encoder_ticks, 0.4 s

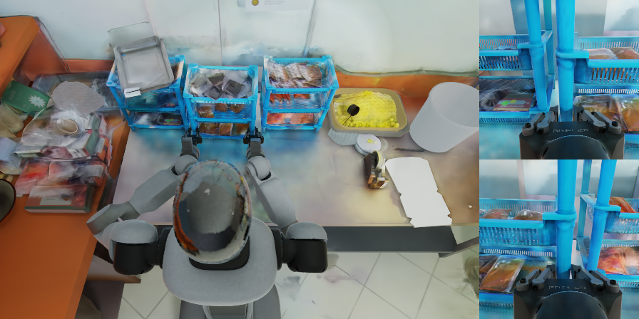R joints -55 79 2 99 25 -32 30, 651 -108 96, 94 3 -33, 3 -100 0, 25. L joints 43 -52 17 -101 -59 15 -50, 653 169 91, 94 3 -35, 2 -100 -1, 25. Camera -182 -44 1193, 51 0 -86, 0 -100 0
1427,2941,2068,3174,2333,1687,2395,25,2537,1460,2246,894,1374,2223,1479,25

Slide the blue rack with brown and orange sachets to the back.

1510,2935,2029,3094,2391,1721,2431,0,2485,1403,2249,977,1385,2227,1478,0
